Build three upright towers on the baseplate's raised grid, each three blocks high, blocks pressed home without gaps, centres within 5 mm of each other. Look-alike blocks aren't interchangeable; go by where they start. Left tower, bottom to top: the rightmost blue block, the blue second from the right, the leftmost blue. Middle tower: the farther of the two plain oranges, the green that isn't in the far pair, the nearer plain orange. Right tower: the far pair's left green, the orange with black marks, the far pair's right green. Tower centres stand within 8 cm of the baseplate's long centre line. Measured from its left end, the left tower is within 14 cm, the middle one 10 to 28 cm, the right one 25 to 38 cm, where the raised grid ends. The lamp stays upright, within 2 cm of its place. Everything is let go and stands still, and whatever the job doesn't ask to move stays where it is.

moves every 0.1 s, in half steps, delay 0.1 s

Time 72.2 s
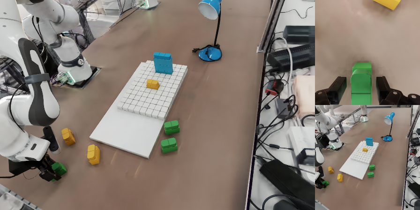C549 R374676323501600502559501419047e376536417

R499498496
R499500496
hold
hold
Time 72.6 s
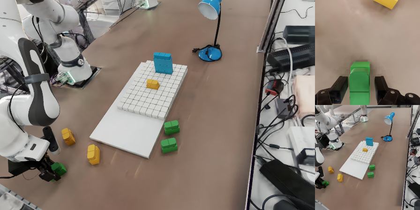C549 R374676322500600501559500419045e376536417

hold
R498502504
R499500506
R499500506500500500460
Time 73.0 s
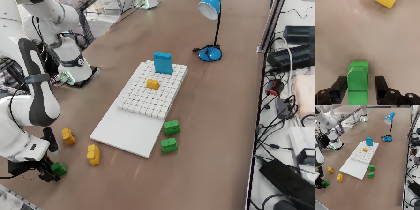C549 R374676322500600500559500419045e376536417

R499498506500500500460
R499496506500500500460
R500496503500500500469
R501484504500500500470
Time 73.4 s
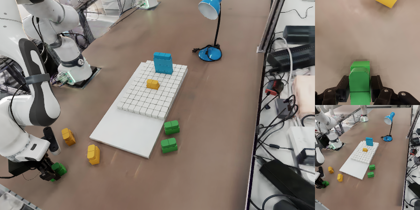C549 R374676322500600500559500419031e376536417

R501472504500500500470
R507430512
R516388521500504500490
R541354555501512502490
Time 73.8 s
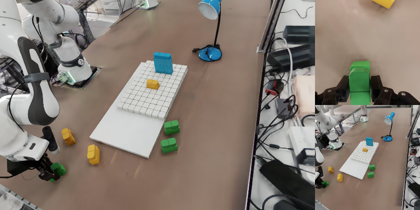C549 R375672321501600499559498419031e376532420

R563336588504520502490
R589358623504528502490
R604388647504534502490
R607434657502536503490
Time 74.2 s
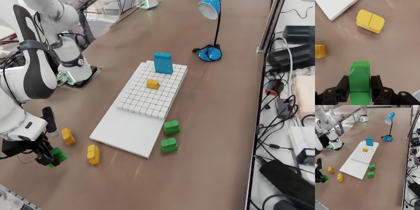C549 R386653329502600498551498414031e374523432

R604468660504538505490
R602486654504538505490
R601492642501538504490
R605492634498538504490
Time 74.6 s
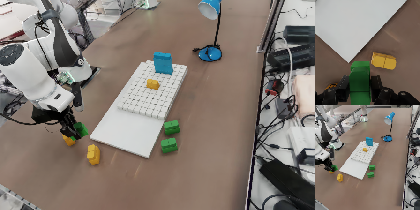C549 R407648355501600501532501405031e372515448

R605490631497538502490
R607486630497538502490
R605484628496538501490
R604484627496538501490
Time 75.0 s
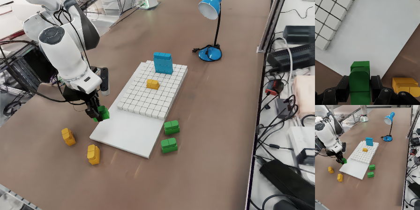C549 R425649375500600502513502401031e371512456

R606484626496538501490
R605484624495538504490
R605486621495538504490
R607486620495538504490
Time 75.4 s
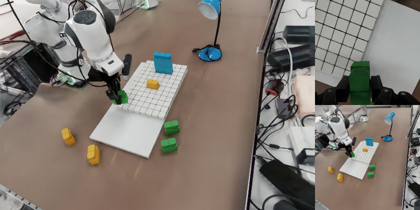C549 R441649393501600502497502400031e371511461

R608486619497538502490
R609488616496538501490
R612488614496538501490
R606492596497534502490
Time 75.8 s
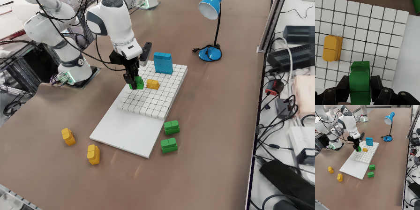C549 R460648417500600501476501403031e374511465

R600500580497532502490
R575514547498522504490
R553528521498516504490
R533530498498510504490
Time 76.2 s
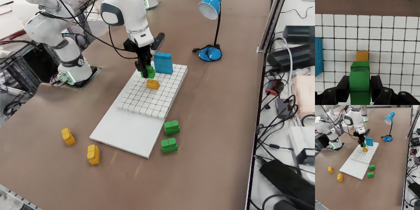C549 R470649430501600501465501406031e378512466

R522526486497508502490
R518518484497506502490
R516512485
R516504485
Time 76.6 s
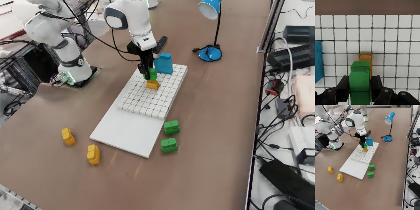C549 R471652430500600501463501407031e381513465

R515500484
R515498484
R515498484
R515498484
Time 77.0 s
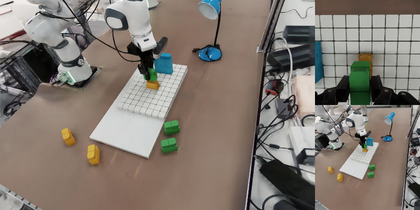C549 R471653430500600501463501407031e382513464

R513500488
R508502491
R504502495
hold
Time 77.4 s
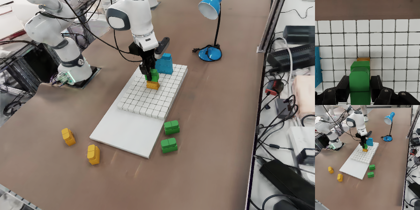C549 R474653428500600500462500408031e383514463

R497498502
R496496505
R496496505
R495496504
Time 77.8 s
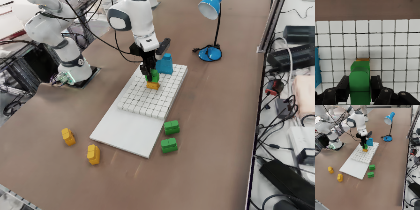C549 R474653428500600500462500408031e384514463

R496496501
R496496501
R497496500
R497496500
R497496500
R497496500
R497496500
R497496502
R497498502
hold
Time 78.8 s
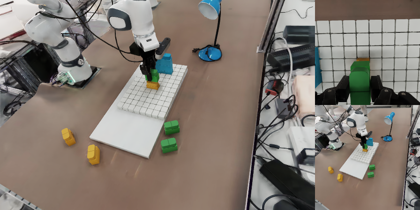C549 R473653428499600500462500408031e384514463

hold
R497502502
R497502502
R494510502
R492516503500502497490
R492522503
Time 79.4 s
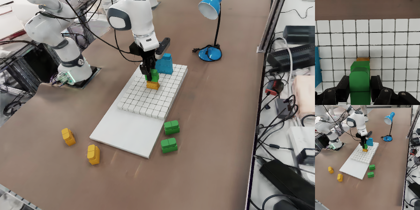C549 R473653428499600500462500408031e383514463

R498522501
R502520499
R506514498
R508512497
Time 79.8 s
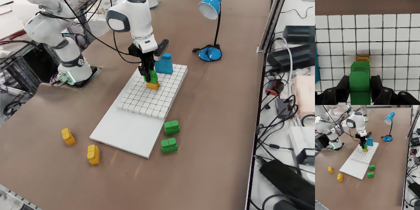C549 R471655429499600500462500408031e383514463

R509510496
R509510496
R509508496
R509510496
R508510497
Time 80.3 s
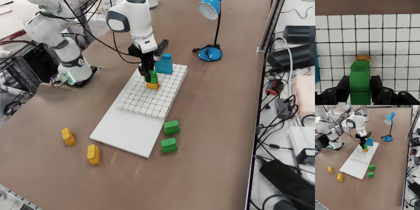C549 R471655429500600500462500408031e383514463

R506508498
R504508499
R504506499
R504510499
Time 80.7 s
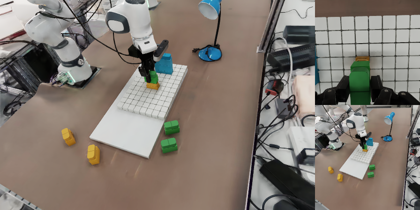C549 R472656429501600499461500408031e384514463

R504514499
R504516499
R503518500
R503520500
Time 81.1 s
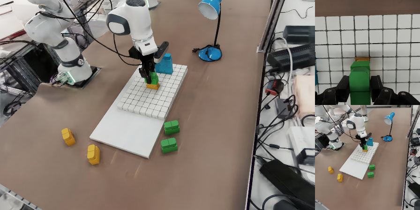C549 R472658429501600500461500408031e385515462

R502520499
R502520499
R502518499
R502518499
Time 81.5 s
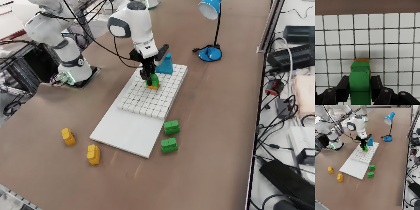C549 R472661429501600500461500408031e387515461

R502518499
R500522500
R500528500
R500528500
R500528500
R500528500
R500528500
R500528500
R500528500
R500528500
R500528500
R500514500500500500520
R500498500500500500520
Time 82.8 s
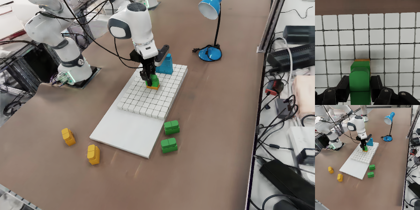C549 R472662429501600500461500408031e388516461

R500488500500500500520
R500474500500500500514
R500434500500500500516
R500394500500500500512
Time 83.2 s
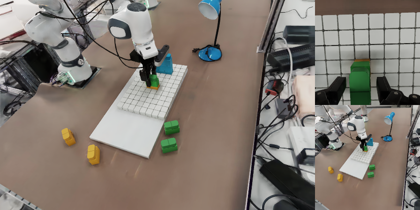C549 R472661428501600500461500408051e387515461

R493382498501502502511
R488386494
R468420474501512502500
R451454451503518500500
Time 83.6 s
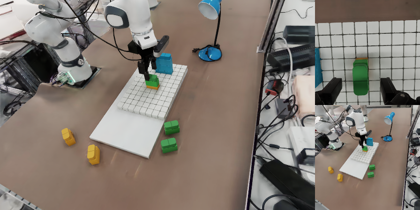C549 R473649427501600499460499408063e381513464

R425478416504530502500
R406490393504538502500
R393490380504542502500
R391486377504544502500
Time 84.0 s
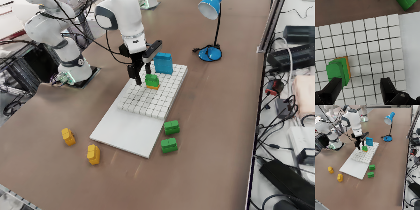C549 R462646410501600498444499417063e376512463

R392482378503544500500
R395482382503546500500
R397482382503546500500
R401482380503546500500
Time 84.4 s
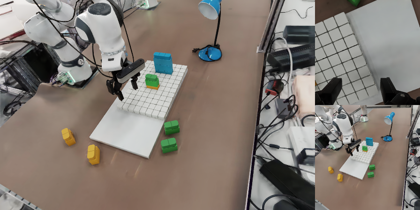C549 R447647391500600498428499430063e374512460

R407482375504544499500
R411484370504544499500
R413494366506544501500
R416504363506546501500
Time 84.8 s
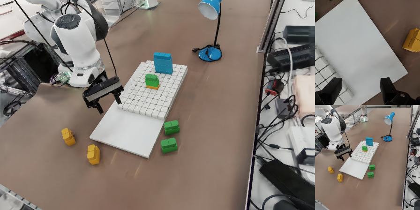C549 R430645371501600497414500449063e372512456

R419538361507546502500
R421568360507544502500
R431596374507538502500
R444612385504534502500
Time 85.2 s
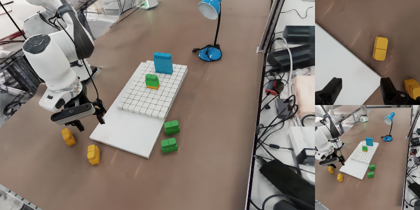C549 R415649352501600498404500471063e375516446

R468592414503522500500
R487566442503512500500
R504528465
R513502480
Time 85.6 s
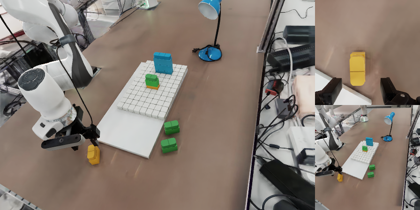C549 R407665340498600500401498484063e382524434

R516488488
R514486492
R512488496
R512490499
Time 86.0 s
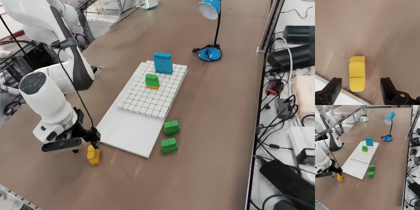C549 R408665339498600499401498484063e383525432

R510492500
R507494502
R504496505
hold
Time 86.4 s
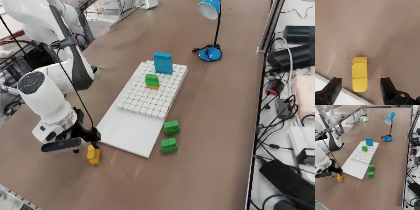C549 R409664338499600499401499485063e383525432

hold
hold
hold
hold
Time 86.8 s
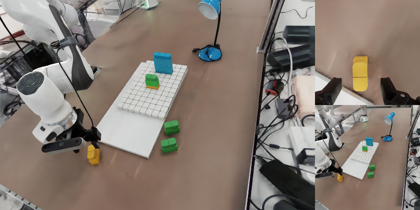C549 R409664338499600500401500484063e383525432

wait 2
R504512499
R507526500
R506546498
R504566495
R500572490
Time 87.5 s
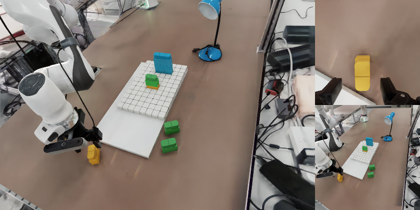C549 R410665339500600501401501484063e384526431

R498572487
R499554486
R501538484
R502522483496498501482
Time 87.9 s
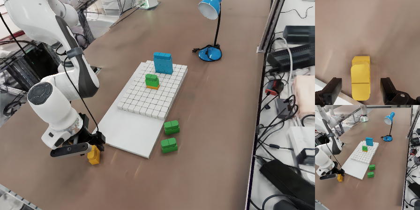C549 R410674340500600502401500484063e386529428

R501514482496498501482
R500510483496500501483
R499512486
R499512486
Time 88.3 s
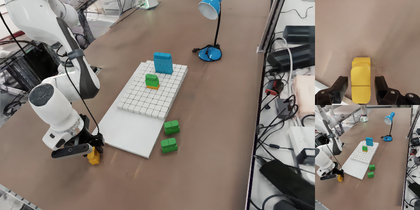C549 R410674340500600502401500483045e386530427

R500512487
R500512487
R500510490
R501506494
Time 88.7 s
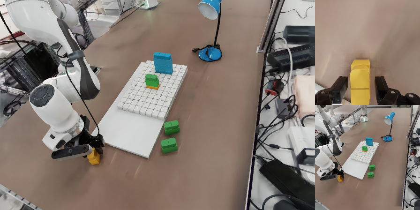C549 R410675339500600501401500483045e387531427

hold
hold
R500496500500500500460
R500494503500500500460
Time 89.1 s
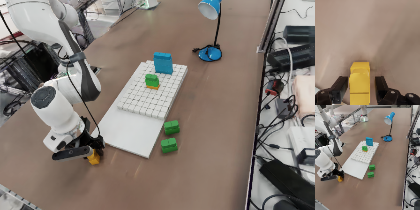C549 R410676338499600500401499483044e387531426

R500496503500500500460
R500496503500500500469
R500488503500500500470
R500480503500500500470
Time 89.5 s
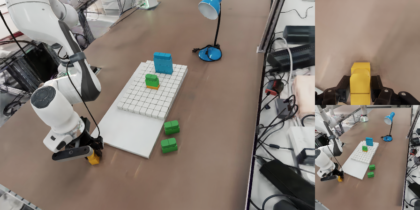C549 R410676338499600500401500483031e387531426

R502444509
R504410515500496500490
R518378541501490502490
R530358567501482502490
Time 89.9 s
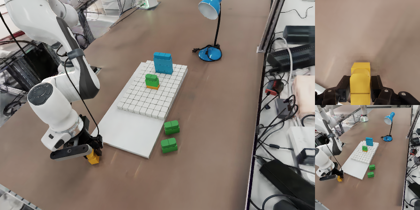C549 R412671337501600499402501483031e386529429

R546352603502474503490
R555356634501468504490
R559372653501464504490
R562390661501462504490
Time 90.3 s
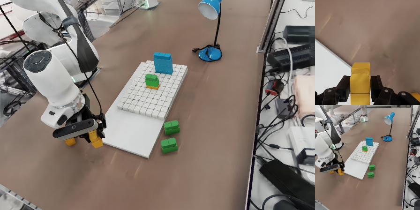C549 R424647349502600500406502466031e379519443

R562426661501460504490
R560458657499460506490
R558484651498460507490
R557498647498460507490
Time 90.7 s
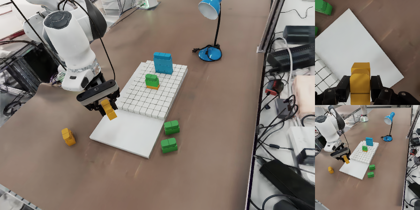C549 R436638368502600501414503449031e373513455

R559500640498460507490
R560498635496460505490
R561496632495458504490
R561494629494456502490
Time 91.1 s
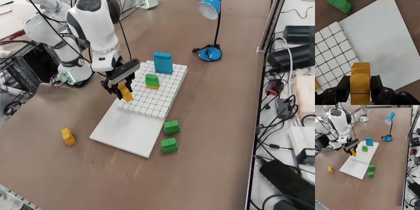C549 R449639389501600503426502433031e372512460

R561494629494456502490
R561494626494454502490
R561494622494454502490
R560494617493456500490
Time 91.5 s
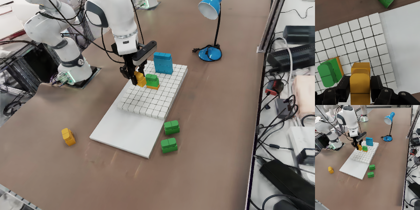C549 R463639410500600503442502419031e373511464

R548502599493462500490
R540508580493466500490
R522518546494476502490
R508528521494484502490
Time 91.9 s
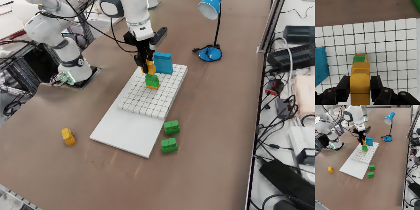C549 R472638427501600502457502410031e375511467

R498532501494490502490
R494532492494492502490
R491526492494492502490
R491520492494494502490
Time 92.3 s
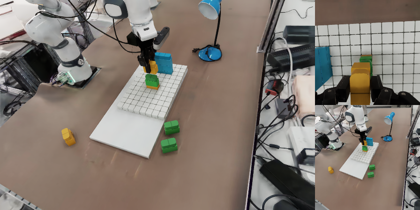C549 R474641429501600502460502409031e377512466

R490514493494494502490
R490510493494494502490
R490508493494494502490
R490508493494494502490
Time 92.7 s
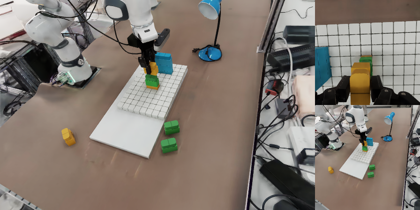C549 R474643429500600502460502408031e378512466

R490508493494494502490
R490508493494494502490
R491506494
R493504498
hold
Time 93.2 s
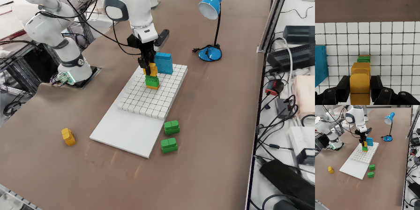C549 R473644428500600500462500407031e378512466

hold
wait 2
R500506500
R500514500
R498514501
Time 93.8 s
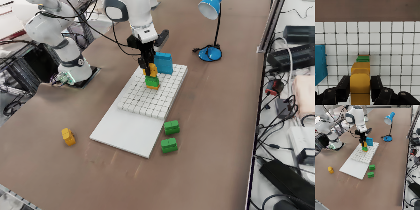C549 R473644428500600500463499407031e378512466

R500516500
R500516500
R502512499
R502510499
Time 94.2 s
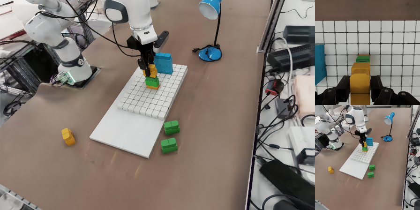C549 R472646428500600499463499407031e379512466

R502506499
R502506499
R502504499
R502504499
R502504499
R502504499
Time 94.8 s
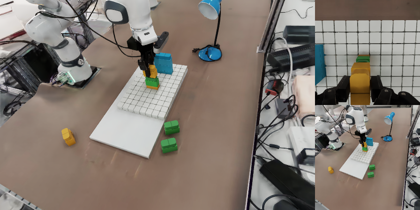C549 R472646428500600500463499407031e379512466

hold
hold
R502504499
R502510499
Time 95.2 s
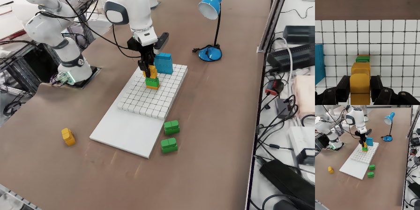C549 R472647428500600500463499407031e380512465

R502516499
R502520499
R500522500
R500522500
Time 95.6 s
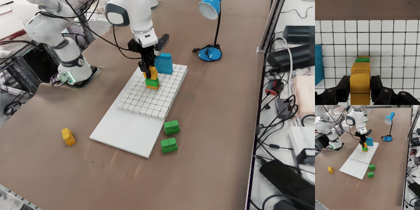C549 R473650428500600500463499407031e381513465

R498520501
R498520501
R498520501
R497520502
